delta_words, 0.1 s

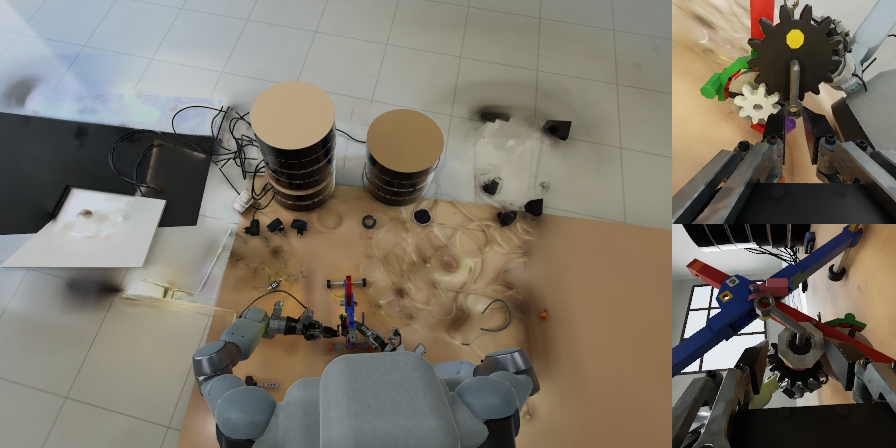R 67 1392 214, -76 5 65, 3 100 -4, 53. L -3 1426 186, 98 17 -13, 2 -69 -72, 16. Camera 1517, 0 92 40, 100 0 0

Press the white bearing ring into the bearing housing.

R right 7 down 5 away 2 cw 1 tipright 1 L left 4 down 1 near 1 tipaway 0 close 16
